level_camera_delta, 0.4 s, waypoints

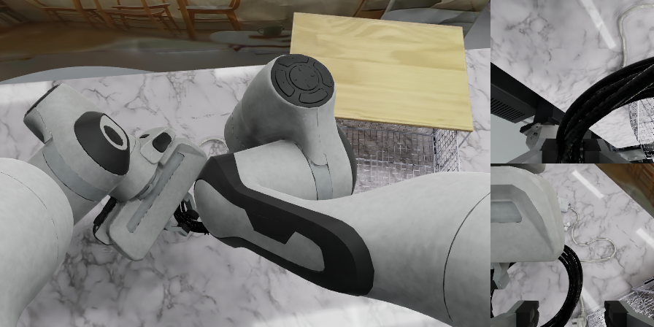R -16 676 348, -27 95 15, 50 0 86, 50. L -92 732 268, 62 71 -33, 49 -2 87, 17. Camera 960, 0 89 45, 100 0 0

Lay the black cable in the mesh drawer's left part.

R497508509499500498501 L494505505499501501483
